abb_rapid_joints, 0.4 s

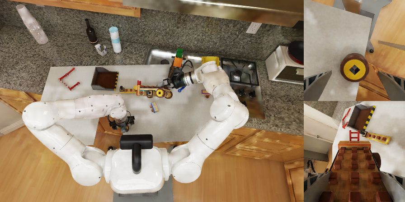R joints -126 56 94 -80 131 41 73, 446 -128 228, 4 86 -50, 38 -48 -79, 78. L joints -52 -52 44 -129 -26 -4 -62, 270 100 59, 0 1 -100, -27 96 1, 75. Camera -117 -39 1085, 48 -3 -88, -3 -100 2
T_ROB_R: MoveAbsJ [-125.5,56.4,94.1,-80.4,131.3,41.4,72.6], vmax, fine, tool0;
T_ROB_R: g_MoveTo 77.5;
T_ROB_L: MoveAbsJ [-51.6,-52.2,43.7,-129.5,-25.8,-4.1,-62.4], vmax, fine, tool0;
T_ROB_L: g_MoveTo 75.3;

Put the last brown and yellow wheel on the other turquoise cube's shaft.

T_ROB_R: g_MoveTo 36.2;
T_ROB_L: MoveAbsJ [-49.5,-53.1,44.9,-129.8,-23.7,-2.9,-60.3], vmax, fine, tool0;
T_ROB_L: g_MoveTo 75.9;
